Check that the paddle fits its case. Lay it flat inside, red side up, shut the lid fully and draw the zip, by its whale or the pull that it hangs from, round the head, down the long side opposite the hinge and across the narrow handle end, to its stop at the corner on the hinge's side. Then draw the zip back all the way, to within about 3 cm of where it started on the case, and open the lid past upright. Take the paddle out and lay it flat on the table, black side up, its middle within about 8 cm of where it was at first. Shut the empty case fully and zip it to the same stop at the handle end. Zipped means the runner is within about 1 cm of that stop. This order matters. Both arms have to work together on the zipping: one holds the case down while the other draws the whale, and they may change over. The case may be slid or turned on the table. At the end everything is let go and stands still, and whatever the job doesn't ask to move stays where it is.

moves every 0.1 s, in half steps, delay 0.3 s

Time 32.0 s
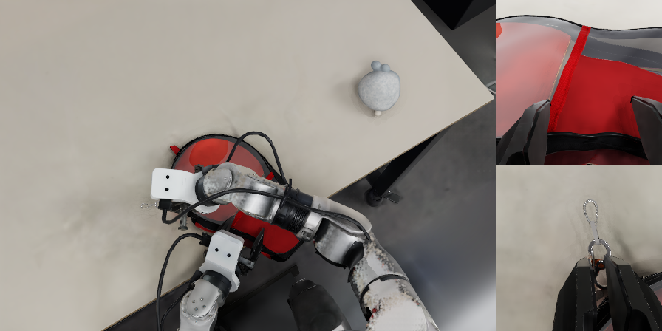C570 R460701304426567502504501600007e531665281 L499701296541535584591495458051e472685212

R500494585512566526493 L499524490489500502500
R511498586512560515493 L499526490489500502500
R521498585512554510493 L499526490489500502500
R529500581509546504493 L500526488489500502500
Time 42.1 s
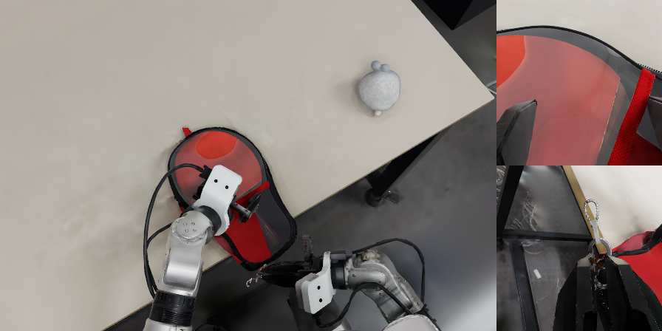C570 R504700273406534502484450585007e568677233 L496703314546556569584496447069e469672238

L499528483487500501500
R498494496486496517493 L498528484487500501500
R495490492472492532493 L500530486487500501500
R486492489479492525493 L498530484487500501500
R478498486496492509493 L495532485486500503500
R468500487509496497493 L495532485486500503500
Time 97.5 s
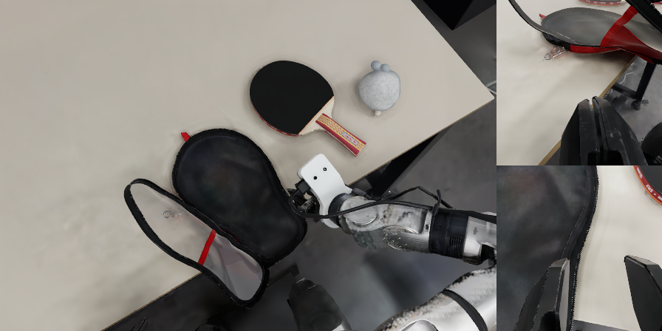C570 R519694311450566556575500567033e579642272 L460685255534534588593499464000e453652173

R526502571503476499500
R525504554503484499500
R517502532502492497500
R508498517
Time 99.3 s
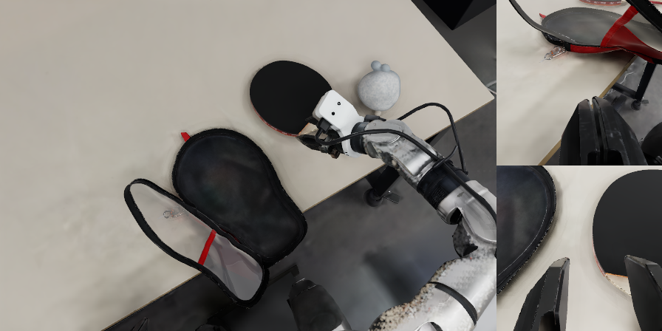C570 R522691335430560539550502586033e573646279 L460685256534533588593499464000e453653174

L554506582488502497500
L557478574488502500500
L566462571491502499500
L573456571494502498500
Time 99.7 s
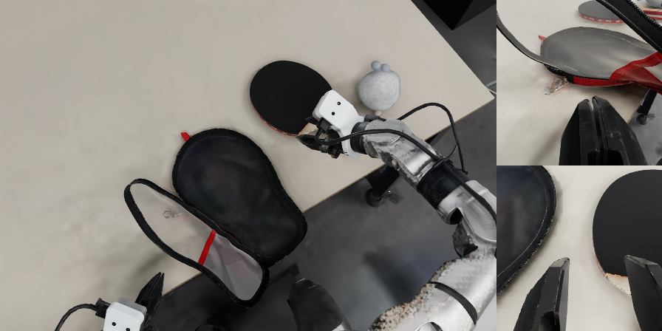C570 R522691335430560539550502586033e573646279 L466684274534531589593501464000e449664187

L578476574493502500500
L582492576493502500500
L584524566492500502500
L584546551493500503500
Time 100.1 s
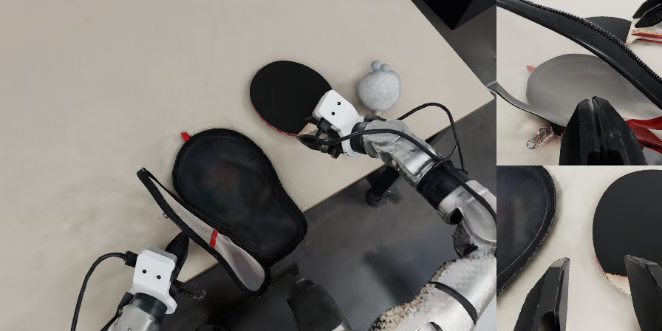C570 R522691335430560539550502586033e573646279 L477676289534531589593500464000e447669205

L556570520492502505526
L532580499491506503526
R457502470498484492496 L518584483489510502540
R412504441495466482500 L518580483490510501525
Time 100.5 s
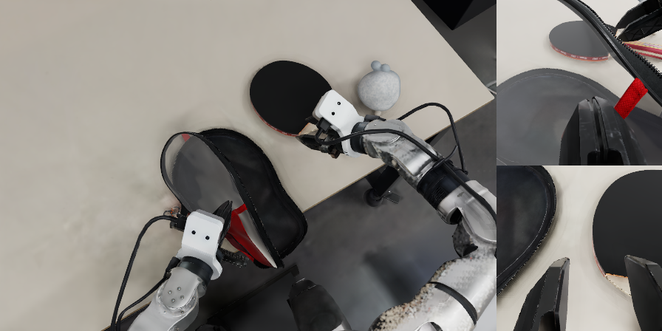C570 R522691335430560539550502586033e573646279 L491678298536534587593496463000e454674221

R382512417493454474500 L514566490496508502515
R382522410492452469500 L508556495
R389526410491452466500 L503542495
R393526412492452464500 L503534492
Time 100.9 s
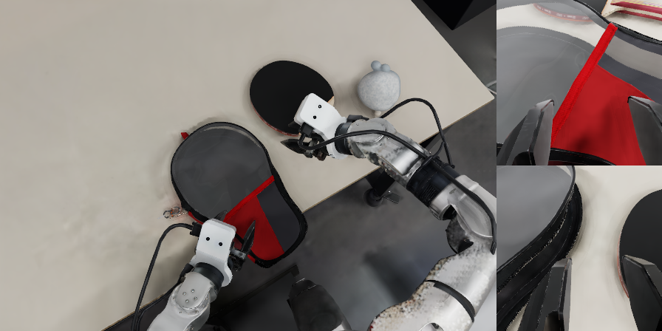C570 R511690330428563530539501592030e569646282 L495696296538542582592493461048e457677218

R400530415492456464500 L501528491
R402528420493458467500 L503532488496504502500
R414534438496472473500 L505528489493504503500
R420540451497482482500 L505526489491504503500
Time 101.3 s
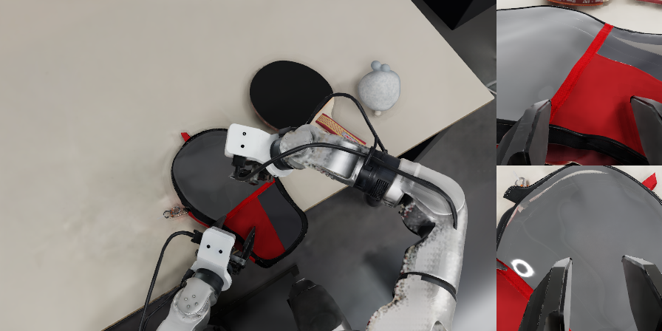C570 R488691315434575506510500600030e555647289 L495701296539538584592494460050e459679215

R433538467499494490500 L505526489489504502500
R443534478503498495500 L505526489488502504500
R460522491505502496500 L505526489488502504500
R470516495 L503526488488502504500
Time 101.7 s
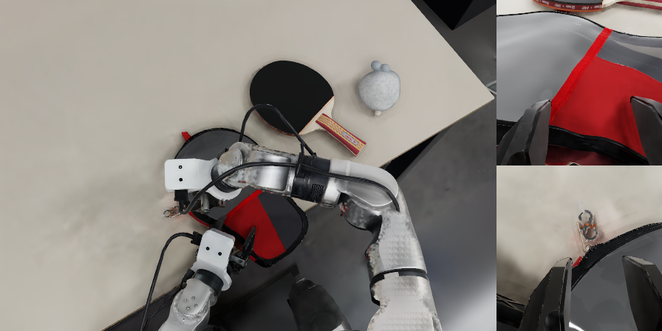C570 R471696302444582492491504600030e536648291 L495701296540535585591495460050e459679215

R481506500e479510491 L504526486488504504500
R490502501 L504526486490504505500
R494496501 L503526488490504505500
L503526488489504502500
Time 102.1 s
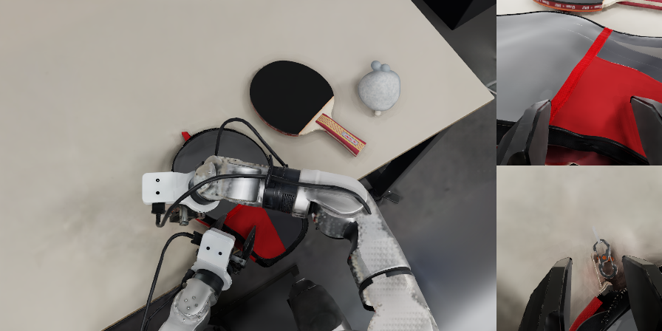C570 R464700300445583492492504600030e528650289 L495701296539535585591495460050e459679215

R498500496 L504526486489504502500
R499500494 L503526488488502504500
L503526488490502505500
L503526488488502504500
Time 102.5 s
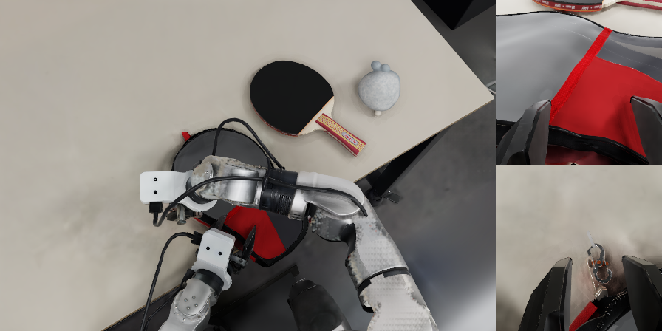C570 R463700300445583494493503600030e527651288 L495701296540535585591494460050e459679215

L504526486488502504500
L504526486488504504500
L503526488490504505500
L504526486489504502500
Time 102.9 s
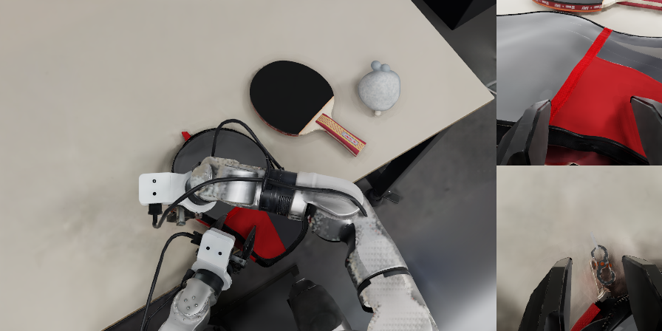C570 R463700300445583493492503600030e527651288 L495701296539535585591494460050e459679215

L503524488491502503500
L502522489491502503500
L502522489491502503500
L502524489491502503500
L502524489491502503500
L502524489491502503500
L502522489491502503500
L502522489491502503500
L502522489491502503500
L502522489491502503500
R501514503 L501526487491502503500
R501528506 L501530487491502503500
R502536508 L501530487491502503500
R501538506499502502500 L501528487489502502500
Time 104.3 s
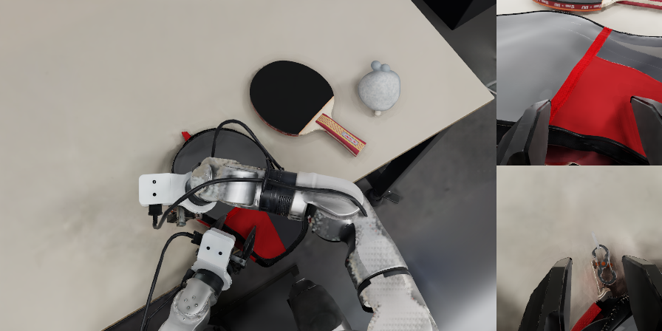C570 R463700299446584493492503600030e527651288 L495701296540536585591495460050e459679215

R501532503 L501528487489502502500
R500528500 L501528487489502502500
R500518500 L501528487489502502500
R503514499 L501528487489502502500
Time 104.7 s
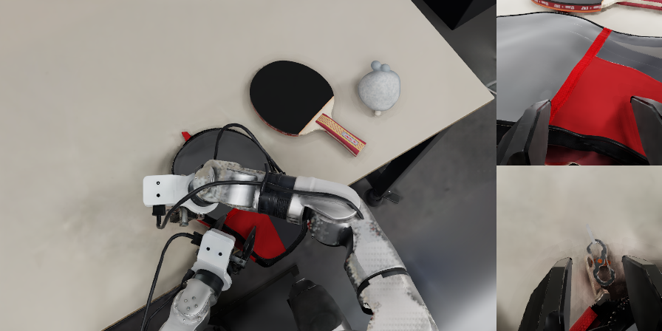C570 R464705301445583494493502600030e526653287 L495701296540535585591495459050e459679214

R504510500 L501528487488502504500
R506510499 L501528487488502504500
R506508499499502497470 L501528487488502504500
R506508499499502497470 L501528487488502504500
